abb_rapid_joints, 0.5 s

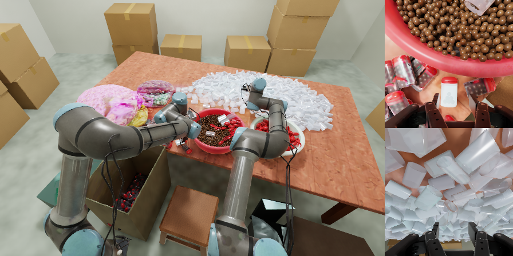R joints 74 -15 25 -147 -84 -6, 1064 -436 107, 73 -9 -68, 12 99 0, 54. L joints 55 -58 89 -123 -88 210, 626 39 63, 3 1 -100, -91 -42 -4, 55. Camera -129 -55 952, 69 3 -73, 4 -100 0
T_ROB_R: MoveAbsJ [74.3,-15.0,24.9,-146.8,-83.6,-5.5], vmax, fine, tool0;
T_ROB_R: g_MoveTo 54.4;
T_ROB_L: MoveAbsJ [55.0,-58.1,89.5,-122.5,-88.1,210.2], vmax, fine, tool0;
T_ROB_L: g_MoveTo 55.1;

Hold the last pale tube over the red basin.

T_ROB_R: g_MoveTo 54.8;
T_ROB_L: MoveAbsJ [56.4,-56.9,87.7,-120.8,-89.9,213.1], vmax, fine, tool0;
T_ROB_L: g_MoveTo 54.6;
